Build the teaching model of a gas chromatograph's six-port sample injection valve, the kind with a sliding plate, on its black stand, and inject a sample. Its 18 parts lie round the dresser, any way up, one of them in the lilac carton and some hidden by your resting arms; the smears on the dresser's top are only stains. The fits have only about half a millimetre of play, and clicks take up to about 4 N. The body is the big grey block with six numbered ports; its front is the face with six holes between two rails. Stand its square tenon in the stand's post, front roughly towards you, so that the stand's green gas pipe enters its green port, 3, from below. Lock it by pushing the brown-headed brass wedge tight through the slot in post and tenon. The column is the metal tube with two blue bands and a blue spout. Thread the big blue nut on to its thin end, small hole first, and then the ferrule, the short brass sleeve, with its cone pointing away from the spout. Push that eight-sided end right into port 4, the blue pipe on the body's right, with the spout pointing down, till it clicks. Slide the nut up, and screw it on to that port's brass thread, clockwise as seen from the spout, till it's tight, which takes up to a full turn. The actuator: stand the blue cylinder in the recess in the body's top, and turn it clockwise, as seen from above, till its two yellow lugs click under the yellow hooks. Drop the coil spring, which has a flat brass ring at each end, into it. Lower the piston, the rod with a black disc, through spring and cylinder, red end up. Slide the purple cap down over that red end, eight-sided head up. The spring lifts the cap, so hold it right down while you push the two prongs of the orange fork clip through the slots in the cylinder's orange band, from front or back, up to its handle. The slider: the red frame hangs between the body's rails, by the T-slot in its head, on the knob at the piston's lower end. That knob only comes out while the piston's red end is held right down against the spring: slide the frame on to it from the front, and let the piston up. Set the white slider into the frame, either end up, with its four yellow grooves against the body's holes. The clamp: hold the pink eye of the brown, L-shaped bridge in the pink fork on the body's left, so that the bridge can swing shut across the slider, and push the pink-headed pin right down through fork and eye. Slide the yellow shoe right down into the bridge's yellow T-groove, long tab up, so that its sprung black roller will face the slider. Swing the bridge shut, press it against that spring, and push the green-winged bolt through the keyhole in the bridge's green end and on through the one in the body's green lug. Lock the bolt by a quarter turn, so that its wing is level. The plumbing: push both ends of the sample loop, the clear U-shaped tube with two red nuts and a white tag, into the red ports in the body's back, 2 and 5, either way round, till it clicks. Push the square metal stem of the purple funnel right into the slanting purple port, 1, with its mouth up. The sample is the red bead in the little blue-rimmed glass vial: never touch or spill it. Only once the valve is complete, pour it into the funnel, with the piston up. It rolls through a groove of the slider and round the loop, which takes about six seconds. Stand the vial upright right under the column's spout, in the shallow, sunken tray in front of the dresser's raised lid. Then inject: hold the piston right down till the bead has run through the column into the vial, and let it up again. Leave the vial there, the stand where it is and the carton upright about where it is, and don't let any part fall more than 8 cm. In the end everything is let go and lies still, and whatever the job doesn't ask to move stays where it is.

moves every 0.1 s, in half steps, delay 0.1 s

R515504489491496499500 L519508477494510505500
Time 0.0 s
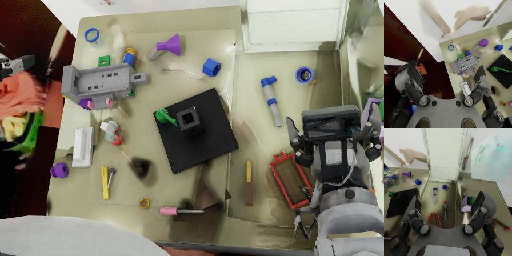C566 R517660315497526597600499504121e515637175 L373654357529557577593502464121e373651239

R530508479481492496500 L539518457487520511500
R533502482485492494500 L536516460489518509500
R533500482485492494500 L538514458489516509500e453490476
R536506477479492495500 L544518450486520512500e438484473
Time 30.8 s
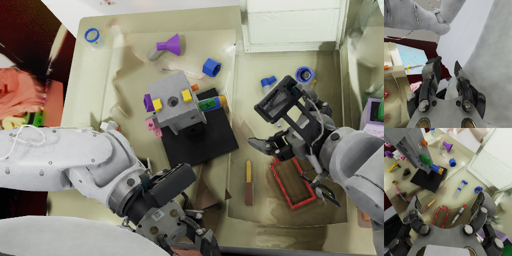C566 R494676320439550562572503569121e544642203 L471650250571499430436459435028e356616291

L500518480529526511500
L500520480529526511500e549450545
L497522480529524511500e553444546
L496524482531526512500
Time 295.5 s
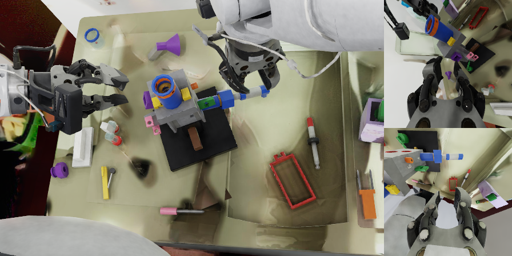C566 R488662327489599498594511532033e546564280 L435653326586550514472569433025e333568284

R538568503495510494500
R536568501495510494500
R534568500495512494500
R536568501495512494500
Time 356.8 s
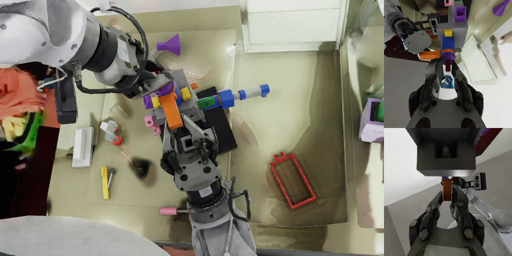C566 R458644310482429569404497472025e502654205 L455637322535593508476501597015e400520273

L498502499
L498502499
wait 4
R503510490
R506518482
R506522482
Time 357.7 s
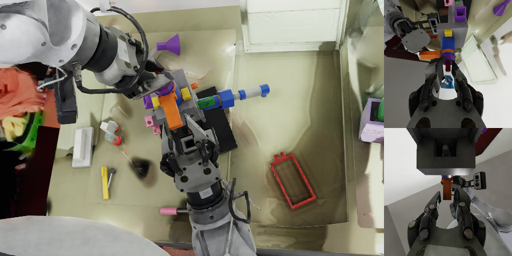C566 R458645309482429568404497472030e502654204 L455637322535593508476501597015e400520273

R506520485
R504516488
R503514490
R504512491
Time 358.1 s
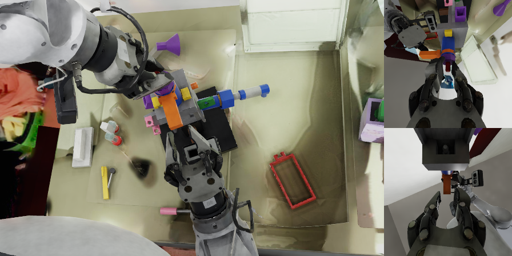C566 R459648306482429569404497472030e502653203 L455637322535593508476501597015e400520273

R505512489
R504512491
R504508495
R503504500
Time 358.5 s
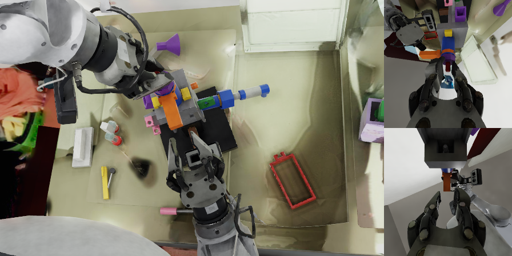C566 R459650304482429569404497472030e502653203 L455637322535593508476501597015e400520273

hold
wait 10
L498496499
L500490500
L502470501
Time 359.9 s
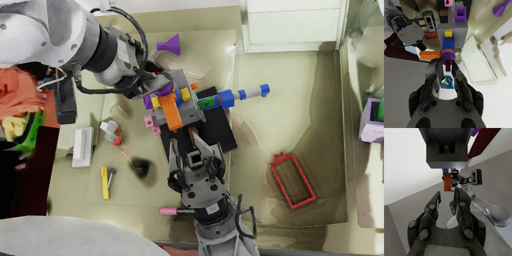C566 R460650304482430569404497472030e502653203 L455637322535594507476501597015e400520273

L503454502
L505464506
L505484504
L504494501
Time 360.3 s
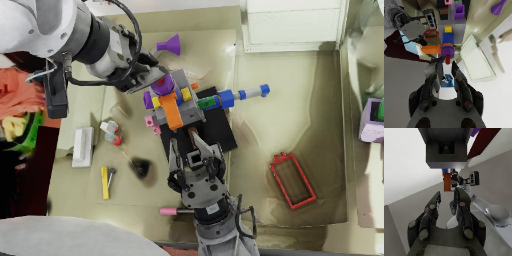C566 R460650304482430569404497472030e503653202 L454632322534594507476501597015e399518270

L504494501
L503496502
L503496502
L502496501
L502496501
L503496500
L503496500
L502496501
L502496501
L503496500
R502490470504492491500 L503496500
R506482440510484480500 L502496501
R507488446508486481500 L503496500
R507488446508486481500 L503496500
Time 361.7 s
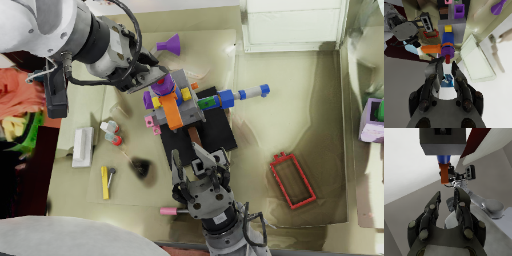C566 R461648297472429564406506466030e509652199 L455632322534594508476501597015e399518270

R505482435512482477500 L503496500
R507488446508486481500 L503496500
R509492450510486480500 L503496500
R505492442516482475500
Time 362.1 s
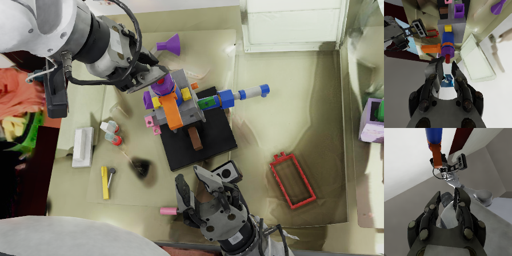C566 R462646286456429556412521458030e520648194 L455632322534594508476501597015e399518270

R507500446519482470500
R507506456519484470500
R505512469521488471500
R504518478522488469500
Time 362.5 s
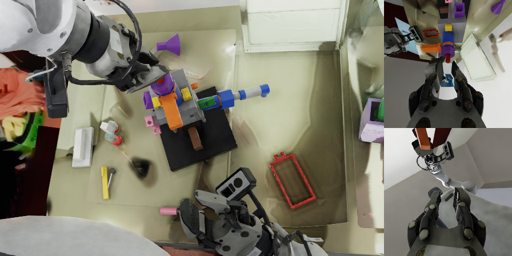C566 R463646276437434540424544453030e531645194 L455631322535593508476501597015e399518270

R503522485524488470500e550492534
R504524488524490470500e549490538
R501528488524488470500
R501528488524488470500
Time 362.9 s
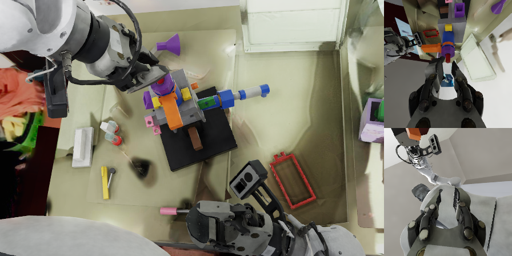C566 R463651273421443524439567458030e540643199 L455631322535593508476501597015e398518270

R503526490524490470500
R504524491524490470500e545480530
R507526490522492469500e549474531
R507528487521490468500
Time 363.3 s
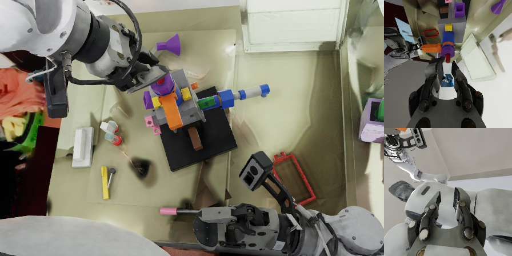C566 R464656271409459510458585467030e547640204 L455631322535593508476501597015e398518270

R509530484521490468500
R511528488522492469500
R517530490521494468500e544462517
R520530490519494467500e547456517
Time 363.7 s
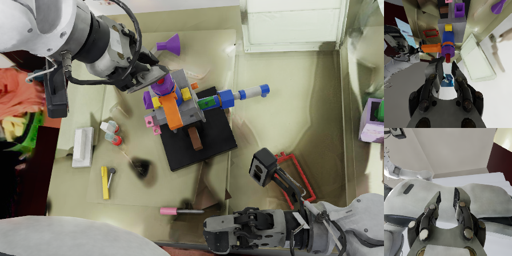C566 R466663268402480500480596479030e555635208 L455631322535593508476501597015e398518270

R522532484517492466500
R521532485517494466500
R521532488517494466500
R522532486517494466500
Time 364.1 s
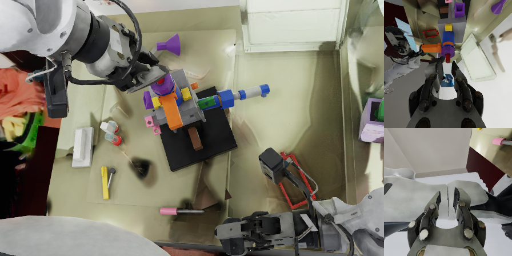C566 R470670266400505495506600492030e562627210 L455631322535593508476501597015e398518270

R524532490517494466500
R526534494517494466500
R530534499517496466500
R530532502515496466500
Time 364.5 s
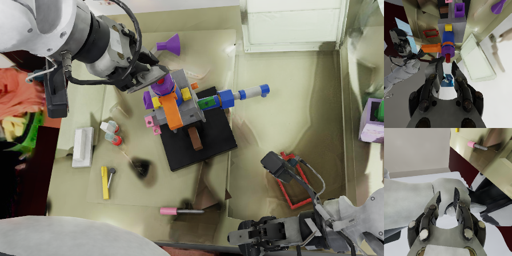C566 R475677265405531494531595505030e568619210 L455631322535593508476501597015e398518270

R534534505515496466500
R536534509516496465500
R537534510516496465500
R536532511515494466500
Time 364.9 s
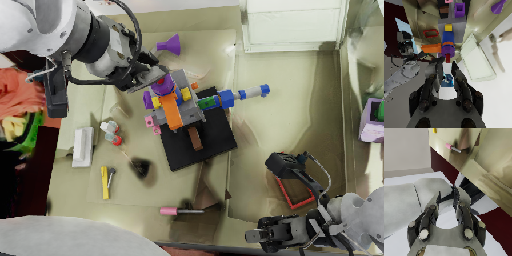C566 R483685267416555497554583516030e571612211 L455631322535593508476501597015e398518270

R536534511515496466500
R534532515515496466500
R534532515515496466500
R532530521515496466500
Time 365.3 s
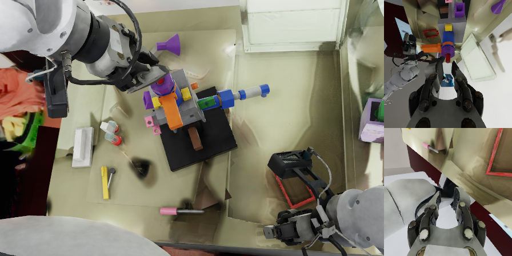C566 R491693270433575502572564526030e573609213 L455631322535593508476501597015e398518270

R529530528515496466500
R526528536516496467500
R524524549516498467500
R521522557515500469500
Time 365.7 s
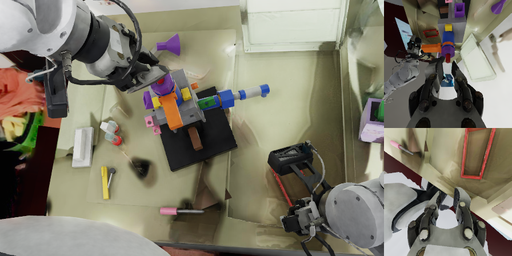C566 R499700277456589509586539534030e571614214 L455631322535593508476501597015e398518270

R514518567516500472500e467564518
R510516561512500477500e466560523
R504512552510500483500
R501508530504500491500
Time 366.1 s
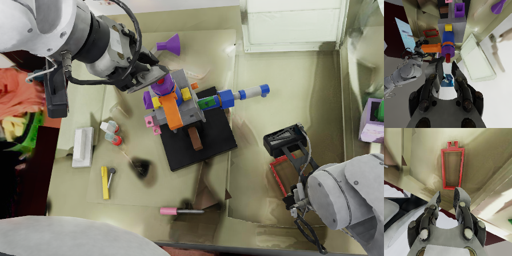C566 R504704289475595518592517537030e566624217 L455631322535593508476501597015e398518270

R500506524503500492500
R506508526505500489500
R504506525505500489500
R502506518503500492500
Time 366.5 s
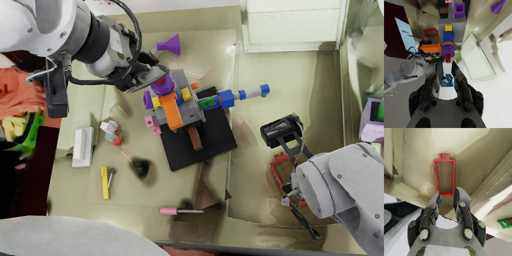C566 R506706294483596521593509537030e563628221 L455631322535593508476501597015e398518270

R500504517504500495500
R501504516504500495500
R501504513502500494500
R501504513502500494500
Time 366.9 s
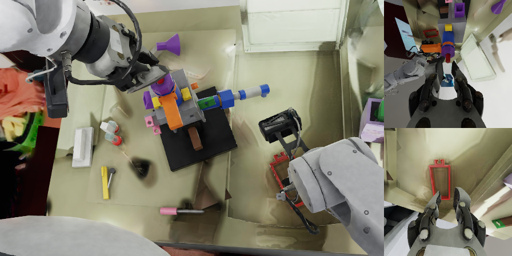C566 R507706298488597523593503537030e562630223 L455631322535593508476501597015e398518270

R501504513504500495500
R500504507
hold
hold
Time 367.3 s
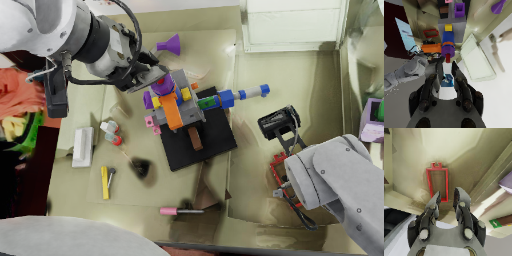C566 R507707299490597524593500537030e561631224 L455631322535593508476501597015e398518270

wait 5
R499512504
R497524508499500502500
R495526506
R496514502
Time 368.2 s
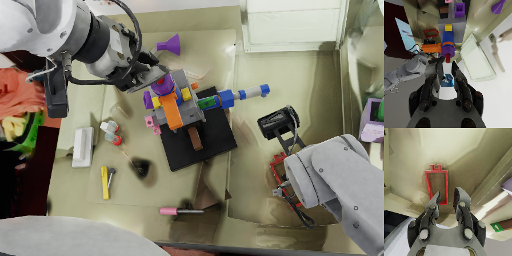C566 R507710301490597524593501537030e560632225 L455631322535593508476501597015e398518270

R496510502
R498512503500500503500
R498514503
R499516502
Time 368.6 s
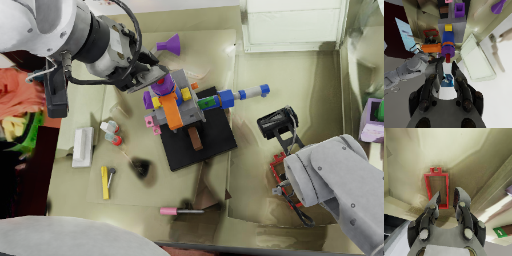C566 R506713301489596524593501537030e558634225 L455631322535593508476501597015e398518270

R498516503
R499512502499500502500
R499506502
hold
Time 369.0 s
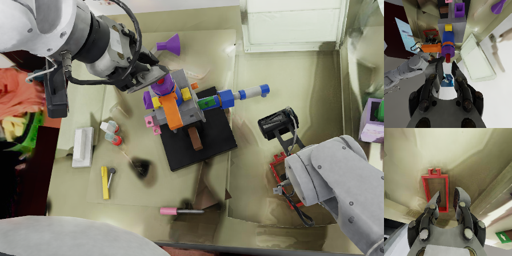C566 R506715302488596524593502537030e557635225 L455631322535593508476501597015e398518270

hold
hold
hold
R498498499500500500471
R500498500500500500471
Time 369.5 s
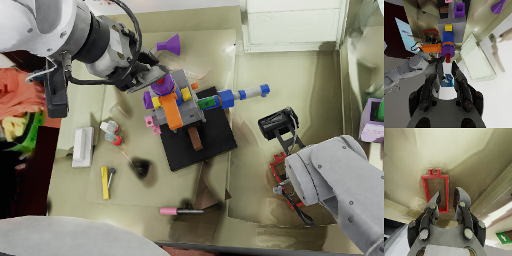C566 R506716302488596524593502537024e557635225 L455631322535593508476501597015e398518270

R500500500500500500483
hold
hold
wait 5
R494470501503500502497 L499496502498494503485
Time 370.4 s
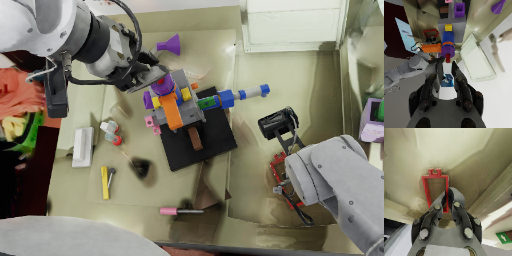C566 R506715302488596524593502537004e558634225 L455631322535593508476501597015e399518270

R490440500508500503497 L499492502494490508485
R490432503510500503497 L502490501495490511494
R479448502521500505497 L503488502493486513500
R466460503533500509497 L500486503494484515500
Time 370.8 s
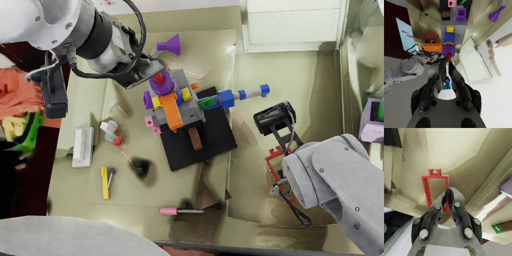C566 R504705303486594531593502536004e560632223 L454630322528596505469504595000e401518269

R460466493536500511497 L502484504494484515500
R461468492533502512497 L503484502494484515500e504506508
R460468491533502512497 L503484502492482514500e499508514
R457468494535500510497 L506486499491482513500
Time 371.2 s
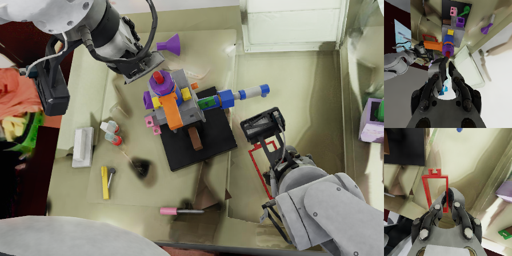C566 R496697304479581555594500535004e562629215 L454627322516599503456504590000e404518269

R457470491535500510497 L503496502492486514500
R456470493533500512497e482508457 L504508501493488513500
R456470493532502513497e476512458 L502524501495488511500e505520531
R456468496532502513497 L500534500493488510500e502524538
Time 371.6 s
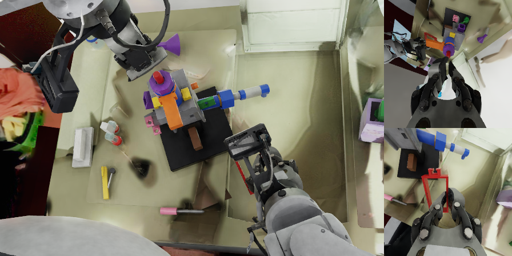C566 R487689305474561575594497535004e560629207 L454627322507600499446504584000e407521271

R457472494533502512497 L504524495495494504500
R459472495533502512497 L502510497
R460476498533502512497
R459478502535502513497 Le485504514
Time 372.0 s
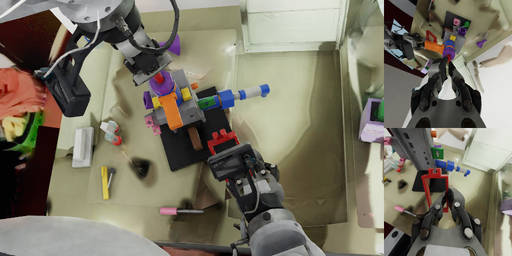C566 R479682306470537588594497533004e554633202 L454630322504600497443505582000e406523275

R462484505534502515497 Le481504516
R464488509532502513497
R467492515532502513497
R466494520534500515497
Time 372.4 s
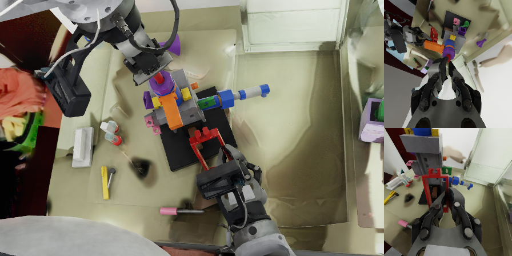C566 R471677307469510595595498531004e545639199 L455630322504600498443505582000e404524277

R469498522535500516497
R472500522533500516497
R481504516519502508497 Le489504512
R487504518509502504497 Le487504511
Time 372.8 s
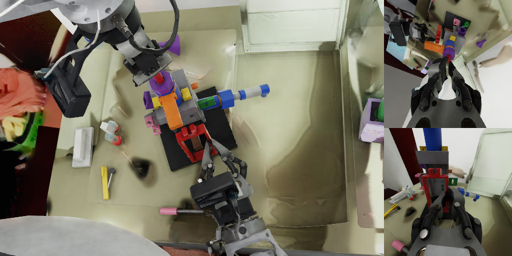C566 R466676311469484594595500531004e535647202 L454630322504600498443504582000e404524277

R488498516509500504497
R490498517509500504497
R491498516508500503497
R492498514506500502497
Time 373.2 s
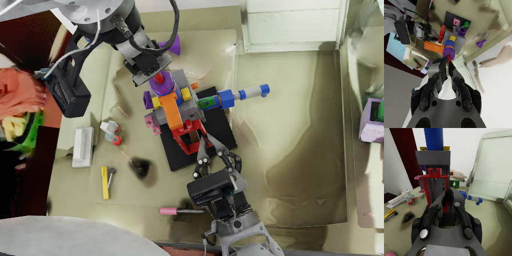C566 R463676314470477593595501531004e530650205 L454630322504600497443504582000e403524278

R491498513508500503497e477510508
R491498513508500503497e474510508
R495500511
R498498506
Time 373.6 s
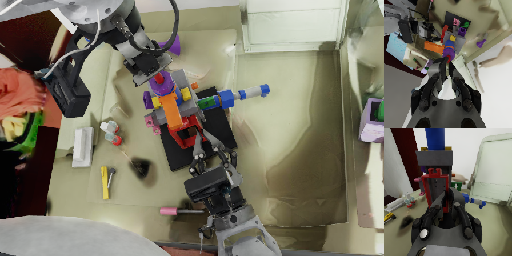C566 R462676316470473591595502531004e526652207 L454630322504600497443504582000e403524278

Le493504507
Le493504507
hold
hold
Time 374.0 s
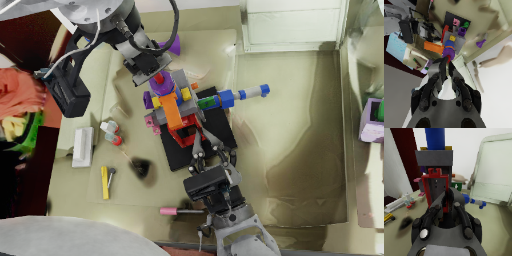C566 R461676317470472591595502531004e525652208 L454630322504600497443504582000e402524279

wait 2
L502504501
L502510501
L502512501
L502512501
L499514502
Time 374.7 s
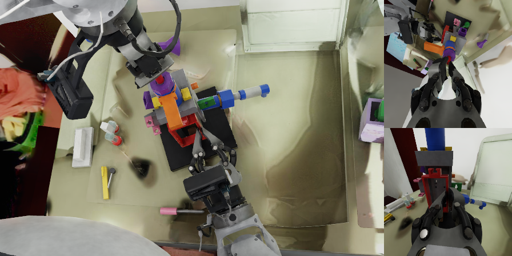C566 R461676317470472591595501531004e525652208 L455632322504600497443505582000e402525280

L499516502
L497516500
L498516499e495510514
L498516499e495510514
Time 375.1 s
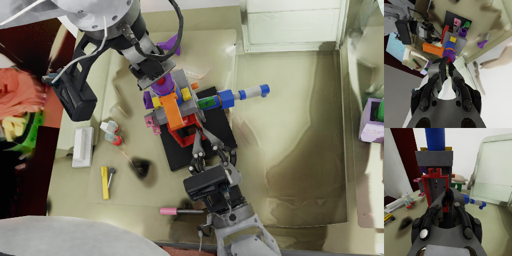C566 R461676317470472591595501531004e525652208 L455634322504600497443504582000e403526281

L501516498
L500510500
L498506499
hold
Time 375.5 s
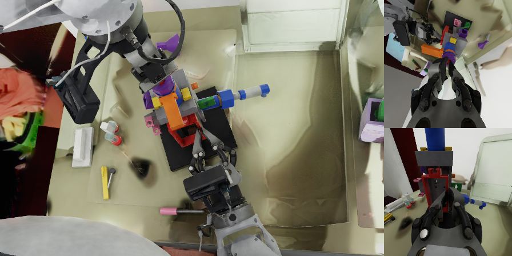C566 R461676317470472591595501531004e525652208 L455636322504600497443505582000e402527282

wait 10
R499500509
R497500515497500500497
R497500518
R498500513
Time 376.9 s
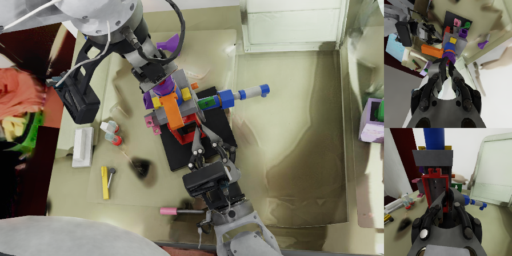C566 R461676319470473592595501531004e525652209 L455636322504600497443505582000e402527282

R497500510
R497502508
R497502510
R496504512
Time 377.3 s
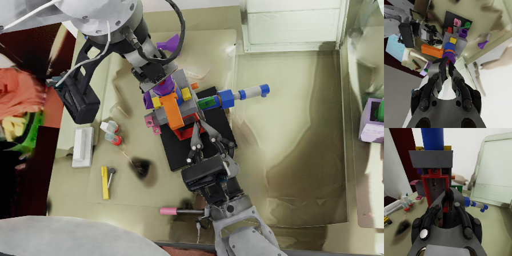C566 R461675321470473592595502531004e524653210 L455636322504600497443505582000e402527282

R497504508
hold
hold
hold
